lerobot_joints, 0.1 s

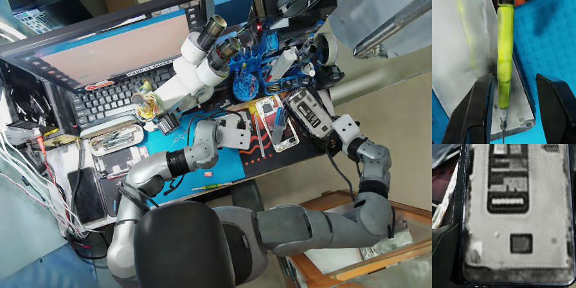R joints 19 -60 -7 33 40 -14 56, 140 -386 44, 60 28 -75, 40 -92 -2, 76. L joints -70 0 -73 9 18 66 -74, 192 -92 40, -11 -19 -98, -92 40 3, 27. Camera 161 -55 851, 3 -3 -100, -28 -96 2
{"right_j1.pos": 19.4, "right_j2.pos": -59.9, "right_j3.pos": -7.0, "right_j4.pos": 32.8, "right_j5.pos": 40.3, "right_j6.pos": -13.6, "right_j7.pos": 55.9, "right_grip.pos": 93, "left_j1.pos": -70.2, "left_j2.pos": 0.5, "left_j3.pos": -73.2, "left_j4.pos": 8.8, "left_j5.pos": 17.8, "left_j6.pos": 66.4, "left_j7.pos": -73.6, "left_grip.pos": 33}

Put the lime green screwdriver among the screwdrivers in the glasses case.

{"right_j1.pos": 18.8, "right_j2.pos": -60.1, "right_j3.pos": -6.5, "right_j4.pos": 34.9, "right_j5.pos": 39.5, "right_j6.pos": -14.3, "right_j7.pos": 56.2, "right_grip.pos": 80, "left_j1.pos": -71.7, "left_j2.pos": 0.0, "left_j3.pos": -73.0, "left_j4.pos": 9.8, "left_j5.pos": 17.9, "left_j6.pos": 65.7, "left_j7.pos": -73.7, "left_grip.pos": 32}
